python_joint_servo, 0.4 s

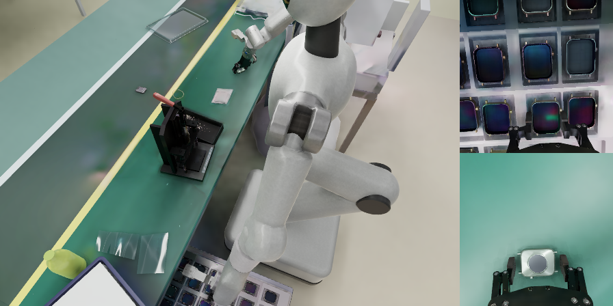R joints 71 81 -112 -101 132 4 -43, 361 -481 343, 33 -25 -91, -61 -79 0, 61. L joints -2 35 60 -16 -63 -4 -21, 130 498 22, 25 -1 -97, -3 -100 0, 37. Camera 1 640 1249, 20 -54 -82, -94 -35 0
right.servo_j([1.248, 1.414, -1.958, -1.764, 2.296, 0.064, -0.756])
right.gripper.move(0.061)
left.servo_j([-0.037, 0.603, 1.040, -0.282, -1.107, -0.071, -0.368])
left.gripper.move(0.037)

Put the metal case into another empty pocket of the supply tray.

right.gripper.move(0.062)
left.servo_j([-0.041, 0.596, 1.041, -0.262, -1.106, -0.076, -0.376])
left.gripper.move(0.027)
